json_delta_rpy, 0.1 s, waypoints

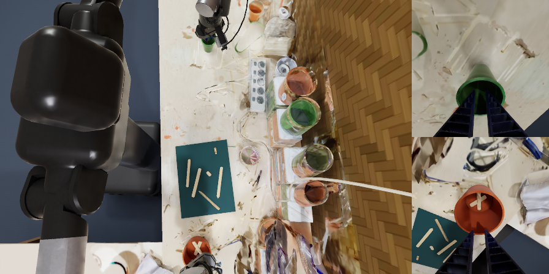R 286 -435 168, 0 0 -100, -79 -62 0, 20. L 297 450 78, 0 0 -100, -86 -51 0, 19. Camera 309 -190 1102, -1 19 -98, 100 4 0

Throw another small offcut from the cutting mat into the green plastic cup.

{"right": {"position": {"x": -0.8, "y": -0.8, "z": 0.9}, "rotation": {"roll": -0.1, "pitch": 0.1, "yaw": 0.2}}, "left": {"position": {"x": 0.2, "y": -0.7, "z": -0.6}, "rotation": {"roll": -0.2, "pitch": 0.2, "yaw": 0.0}, "grip": 0.19}}
